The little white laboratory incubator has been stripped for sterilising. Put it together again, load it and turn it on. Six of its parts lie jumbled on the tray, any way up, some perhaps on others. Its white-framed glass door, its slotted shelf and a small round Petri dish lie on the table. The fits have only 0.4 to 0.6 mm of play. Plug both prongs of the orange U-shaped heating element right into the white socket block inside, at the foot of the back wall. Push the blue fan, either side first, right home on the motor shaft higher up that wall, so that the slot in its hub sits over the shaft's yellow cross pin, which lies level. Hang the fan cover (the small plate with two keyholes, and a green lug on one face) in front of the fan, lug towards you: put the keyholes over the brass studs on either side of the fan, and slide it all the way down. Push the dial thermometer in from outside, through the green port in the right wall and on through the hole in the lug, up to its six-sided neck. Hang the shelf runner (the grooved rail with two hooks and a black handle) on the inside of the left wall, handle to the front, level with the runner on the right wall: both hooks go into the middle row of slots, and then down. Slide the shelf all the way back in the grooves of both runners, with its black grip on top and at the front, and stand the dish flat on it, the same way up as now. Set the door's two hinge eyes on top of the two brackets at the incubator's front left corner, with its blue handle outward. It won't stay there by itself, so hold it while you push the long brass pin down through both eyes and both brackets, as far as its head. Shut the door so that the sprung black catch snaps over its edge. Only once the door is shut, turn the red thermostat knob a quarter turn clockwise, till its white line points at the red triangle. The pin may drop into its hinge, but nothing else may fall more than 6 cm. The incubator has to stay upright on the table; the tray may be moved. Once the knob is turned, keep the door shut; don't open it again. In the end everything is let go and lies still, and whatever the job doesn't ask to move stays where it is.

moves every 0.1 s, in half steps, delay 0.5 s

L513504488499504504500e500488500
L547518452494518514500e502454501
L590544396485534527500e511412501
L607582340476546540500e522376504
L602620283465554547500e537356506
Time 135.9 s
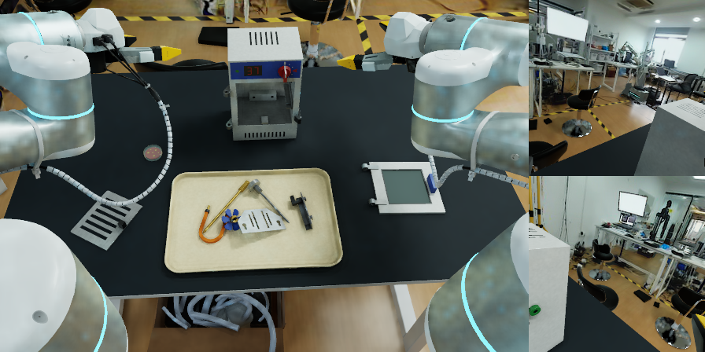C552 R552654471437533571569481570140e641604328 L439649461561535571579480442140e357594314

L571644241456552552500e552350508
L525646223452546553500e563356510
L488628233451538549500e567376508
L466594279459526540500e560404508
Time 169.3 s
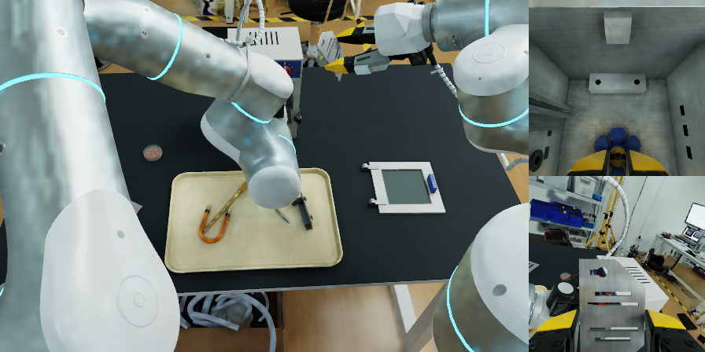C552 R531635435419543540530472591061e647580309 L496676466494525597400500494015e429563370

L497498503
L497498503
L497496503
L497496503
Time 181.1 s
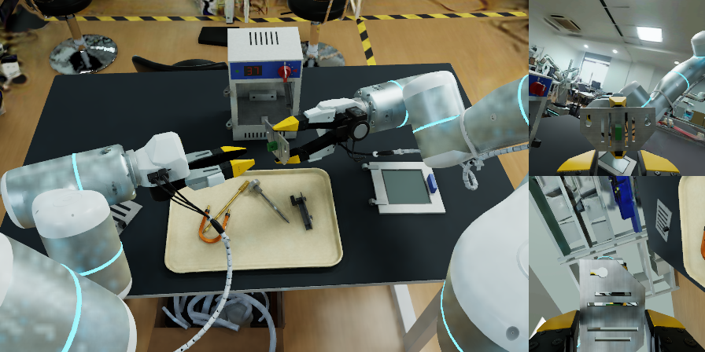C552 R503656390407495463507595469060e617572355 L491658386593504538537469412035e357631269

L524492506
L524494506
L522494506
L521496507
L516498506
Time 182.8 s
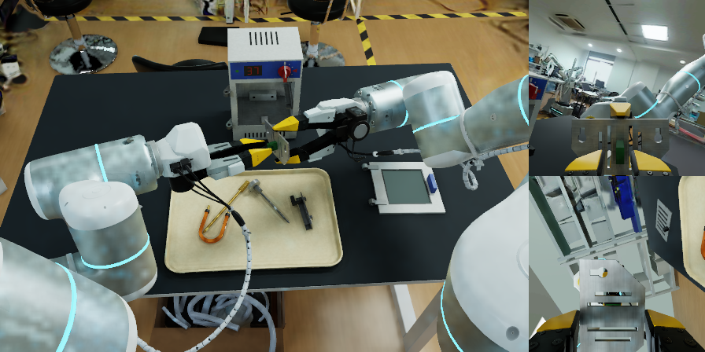C552 R503656390407495463507595469060e617572355 L499656390591506540540469414023e359637282

L509502504
L510504506
L510504506
L505504503500500500477
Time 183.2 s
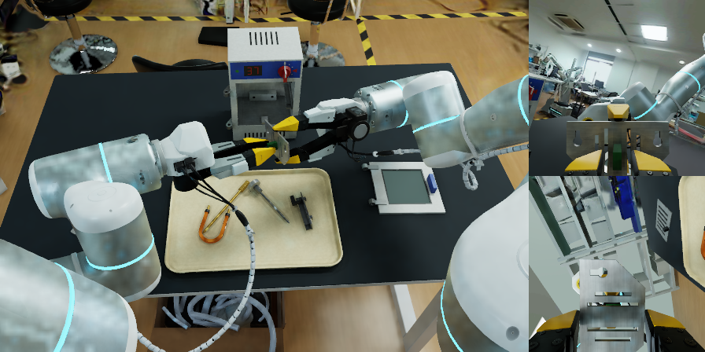C552 R503656390407495463507595469060e617572355 L501656391592505540539468414023e360639283

L502502501500500500477
L501502502500500500491
L501502502500500500493
L501502502500500500493
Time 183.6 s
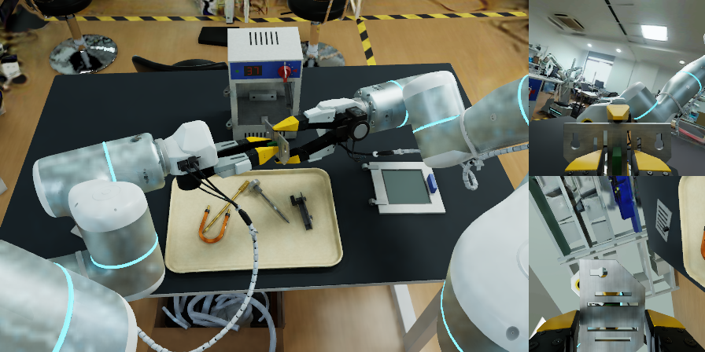C552 R503656390407495463507595469060e617572355 L503656391592505540539468414023e361640285

L500502500500500500493
hold
hold
hold
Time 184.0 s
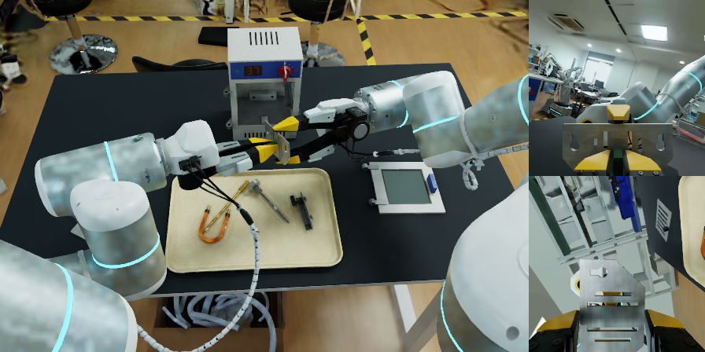C552 R503656390407495463507595469060e617572355 L503656391592505540539468414008e361640286

hold
R500500500500500500520
R500500500500500500520
R500500500500500500517
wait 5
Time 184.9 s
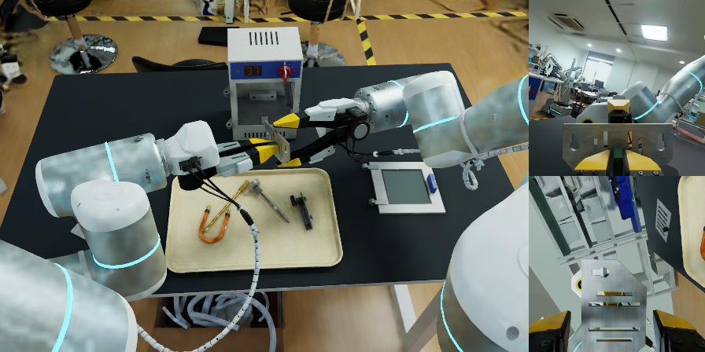C552 R503657390407495463507595469077e617572355 L503656391592505540539468414008e361641286

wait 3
R534502518e505502496
R610506552500502500500e514510490
R677516577e521516486
R667520570502506493500e521514486
R594514538502504493500e514506490
R527506509
hold
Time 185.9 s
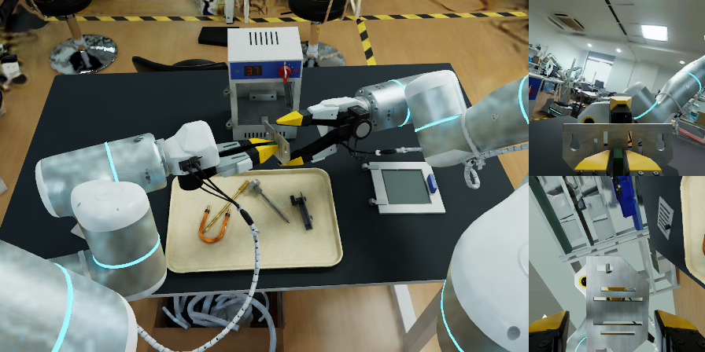C552 R507655392408493462506595468079e618573354 L503656391592505540539468414008e361641286

hold
hold
L502500499498502499493e501498502
L505500496493502496493e501500502
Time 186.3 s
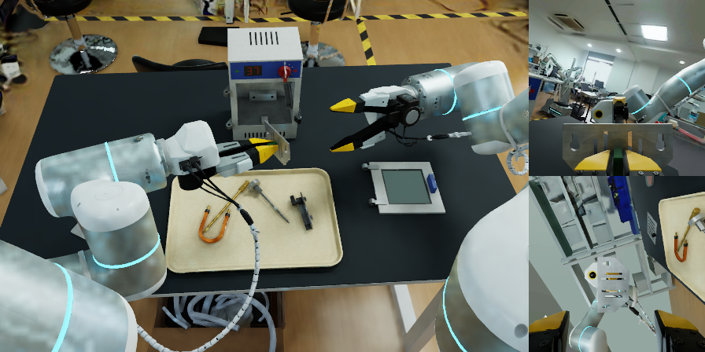C552 R531657402407495464507595469079e620575353 L503656391592505540539468414008e361641286

L507500496485502492493e501502502
L514498492477504484493e503506503
L520494488471504477493e505508503
L524486483463506473493e505510505
L532476474458510468493e505510505
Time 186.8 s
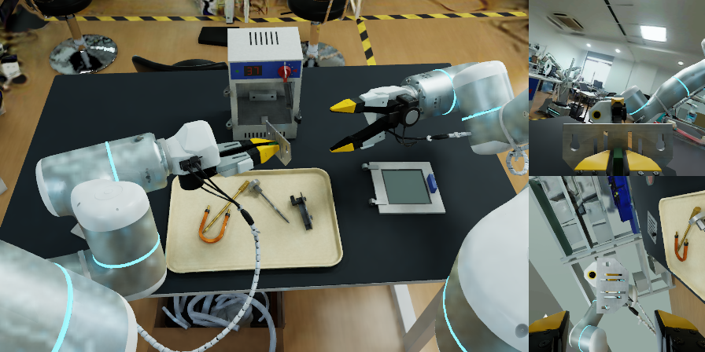C552 R531657401407495464507595469079e620575353 L504656391592505539538468413008e361641286

L532470474453512465493e508512506
L532464474448514461493e508514506
L530456475445516457493e510516506
L528446475442518454493e510518507
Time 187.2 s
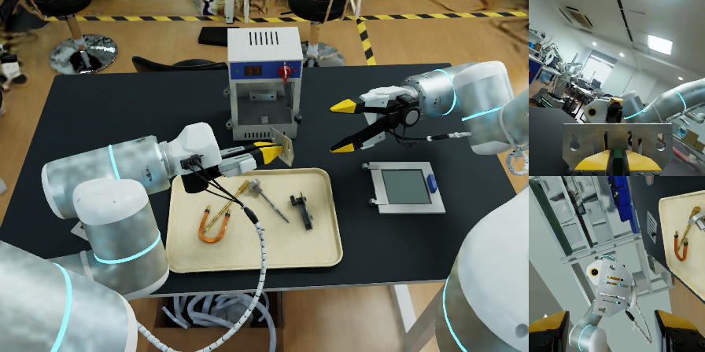C552 R531657401407495463507595469079e620575353 L506656389593500537531447421008e362642286

L525438478439520451493e510518507
L520430482433524446493e512520507
L511422487433526444493e513520509
L502420493432528442493e512520507
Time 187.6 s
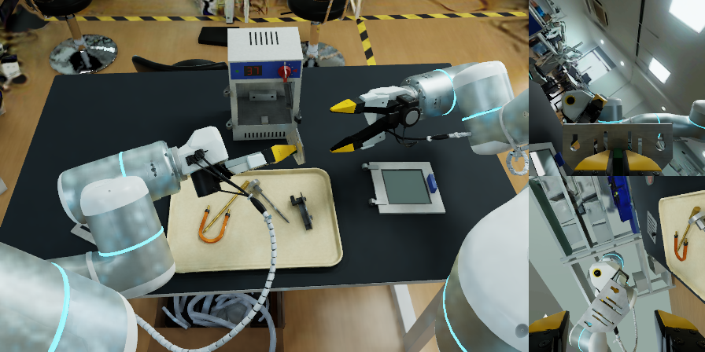C552 R531657401407495463507595469079e620575353 L512650384594487531506416446008e363644287

L494416500431532438493e515520508
L486416508432534436493e515522510
L476422519432536434493e515522510
L466428526433538431493e515522510
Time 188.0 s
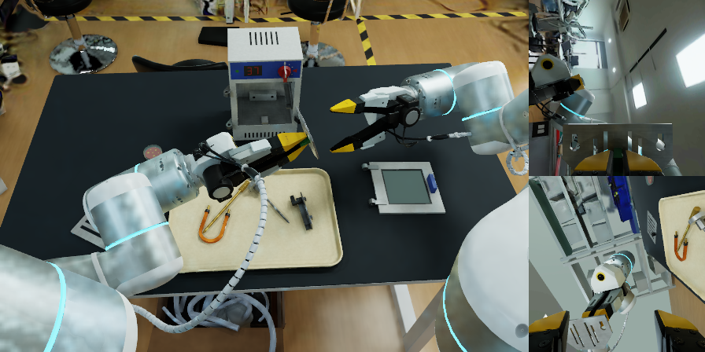C552 R531657401407495463507595469079e620575353 L516638380590466528467406493008e365648288

L460436534435538429493e517520508
L454448542438540428493e517520510
L451460547442540427493e517520510
L450478551444538426493e517520510
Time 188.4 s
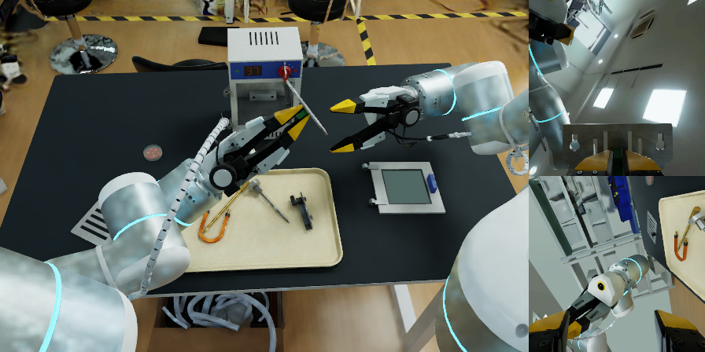C552 R531657401407495463507595469079e620575353 L514622382576443533435441548008e368652289

L452492553446538426493e517520508
L456504552448538425493e517520508
L460516551452534424493e517518508
L467526546454532425493e517518510
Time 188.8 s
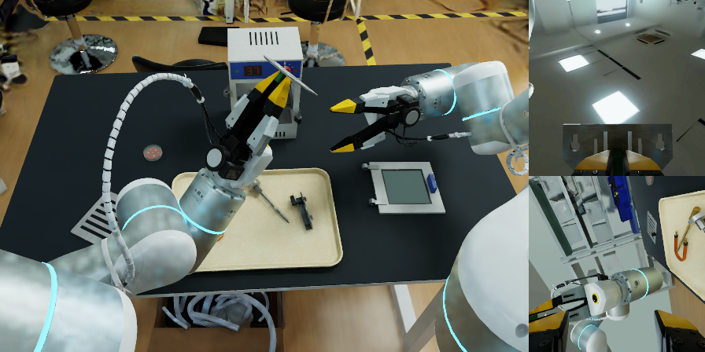C552 R531657401407495464507595469079e620575353 L504611390552428546441509580008e371657290

L476538542457530429493e517516508
L481544536462526430493e517516508
L490550532464524431493e517516508
L499554525466522437493e515514508
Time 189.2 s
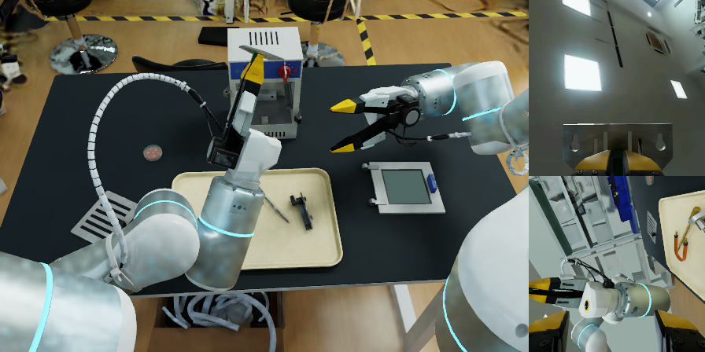C552 R531657401407495464507595469079e620575353 L494612401527429565485563576008e375661291

L503552518467518443493e512512507
L506548513470514446493e512512507
L513544509475512449493e512512507
L516542504477510454493e512510507
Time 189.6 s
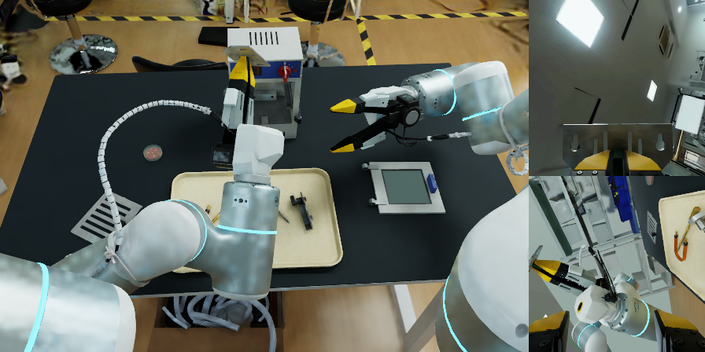C552 R531657401407495464507595469079e620575353 L489621410508443582538577550008e378664292

L517538502479510462493e508506506
L514530498485508467493e505504505
L508522500489504474493e505504505
L510518499491502484493e505504503
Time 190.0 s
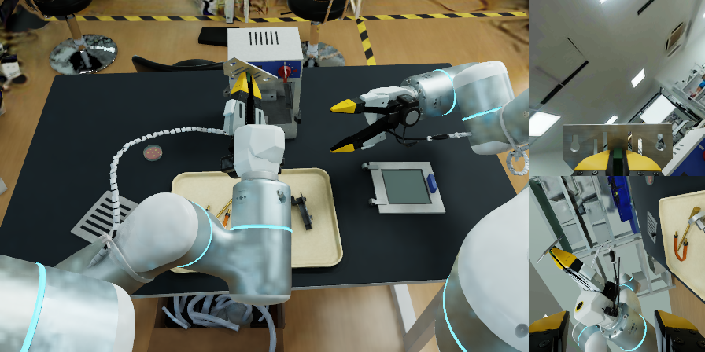C552 R531657401407495464507595469079e620575353 L490633413499462593574562527008e381666293

L508510498495502491493e505504503
L506504498e501500502
hold
hold
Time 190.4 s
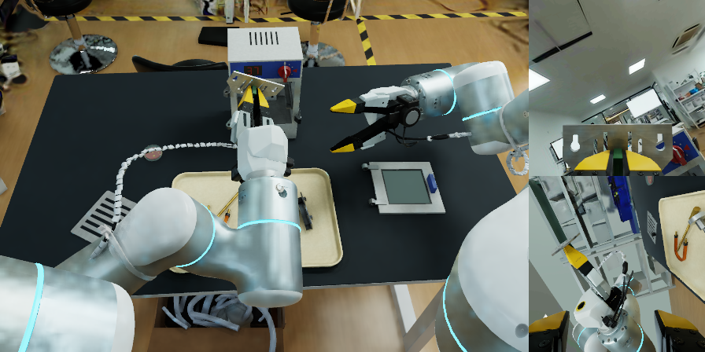C552 R531657401407495464507595469079e620575353 L492641414496476597589543514008e382668294

hold
hold
L505520511496502493493e504502507
L515564539487504475493e513506523
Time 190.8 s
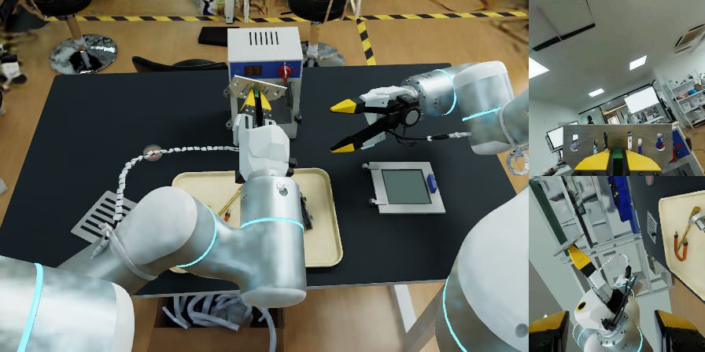C552 R531657401407495464507595469079e620575353 L493642414495479598591538512008e383669295

L522614573478502458493e526512541
L523636591473500454493e533514553
L520628586474496457493e533512551
L509584562484496471493e523508537
L501538533495498489493e512502520
L499510513
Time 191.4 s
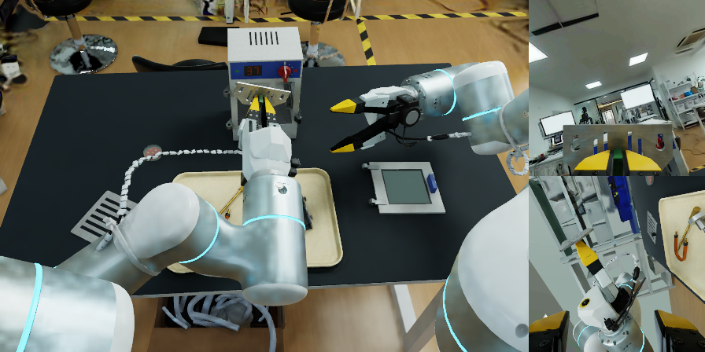C552 R531657401407495464507595469079e620575353 L496650417496486599597525507008e384669297

L499502504
hold
hold
hold
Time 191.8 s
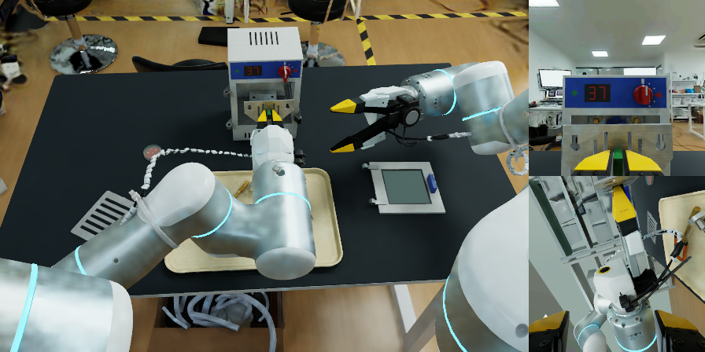C552 R531657401407495464507595469079e620575353 L500671430494502600600500506008e389671304

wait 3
L499500513
L498500523
L496500532e526524491
L495498533e533532483
L486508533
L484512531496496501493
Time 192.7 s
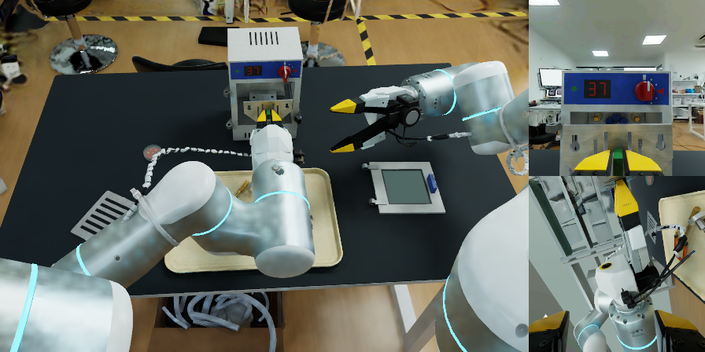C552 R531657401407495464507595469079e620575353 L500672431494502600600499506008e390672305

L490506532e522516498
L495498533e528520494
L490506532
L488510532
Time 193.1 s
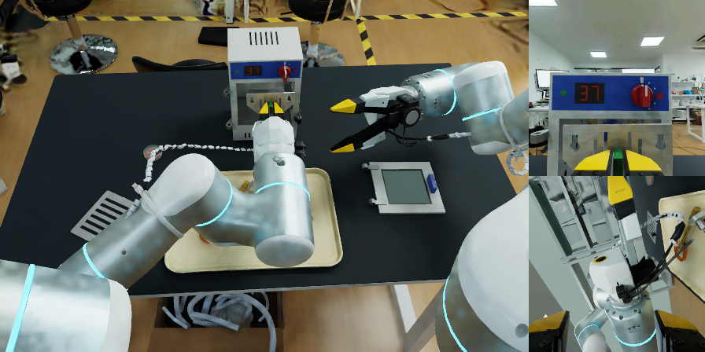C552 R531657401407495464507595469079e620575353 L500671436494501600600499506008e394675304

L493504533
L495500533e521512502
L495498533e525516499
L492506529
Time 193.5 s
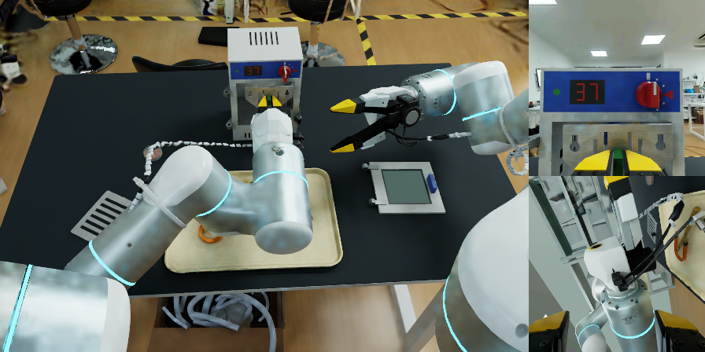C552 R531657401407495464507595469079e620575353 L499671442494502600600500506008e397677305

L489508526498500501493
L496502522
L494498522e515508502
L495500520e520512499
